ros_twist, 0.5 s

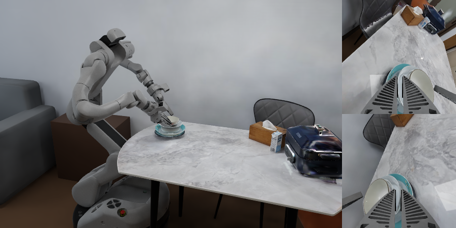R 334 73 106, 37 63 -68, 29 -77 -57, 13. L 281 248 114, 70 -22 -68, 29 -78 56, 12. Camera 992 -1659 851, -33 88 -34, 94 35 0

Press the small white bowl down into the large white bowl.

right_twist: {linear: {x: 0.017, y: -0.046, z: 0.135}, angular: {x: -0.01, y: -0.01, z: 0.01}}
right_gripper: {position: 0.050}
left_twist: {linear: {x: -0.017, y: 0.044, z: 0.134}, angular: {x: 0.01, y: -0.01, z: 0.00}}
left_gripper: {position: 0.050}
